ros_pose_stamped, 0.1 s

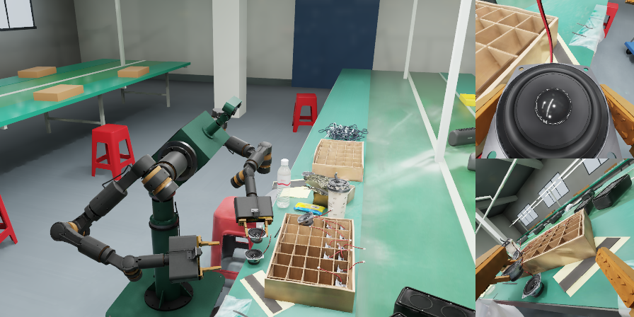R 433 -563 144, 95 29 7, 27 -74 -61, 72. L 520 -337 107, 29 -80 -52, -93 -36 3, 65. Base. Camera 775 -1674 897, -22 91 -34, 97 24 0
right_pose: {position: {x: 0.4331, y: -0.5629, z: 0.1438}, orientation: {x: -0.671, y: 0.123, z: -0.649, w: 0.337}}
right_gripper: {position: 0.0720}
left_pose: {position: {x: 0.5197, y: -0.3367, z: 0.1070}, orientation: {x: 0.721, y: -0.489, z: 0.397, w: 0.289}}
left_gripper: {position: 0.0655}
base: {forward: 0.0000, left: 0.0000, turn_left: 0.000}

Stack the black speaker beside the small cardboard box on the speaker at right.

right_pose: {position: {x: 0.4332, y: -0.5629, z: 0.1437}, orientation: {x: -0.671, y: 0.123, z: -0.649, w: 0.337}}
left_pose: {position: {x: 0.5116, y: -0.3552, z: 0.0975}, orientation: {x: 0.705, y: -0.504, z: 0.406, w: 0.290}}
left_gripper: {position: 0.0543}
base: {forward: -0.0001, left: 0.0001, turn_left: 0.000}
